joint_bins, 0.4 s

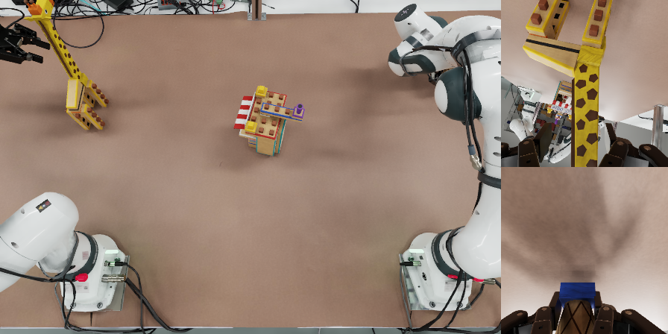R joints 17 50 -21 -90 -30 121 -54, 637 -682 34, -18 -68 -71, 97 -26 0, 40. L joints 47 40 -20 -77 -36 77 -67, 579 662 264, -9 -88 -47, 97 2 -23, 63. Camera -89 23 1038, 35 1 -94, 0 -100 -1

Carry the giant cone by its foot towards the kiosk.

145 96 123 77 108 147 142 0 141 107 128 111 127 117 133 179
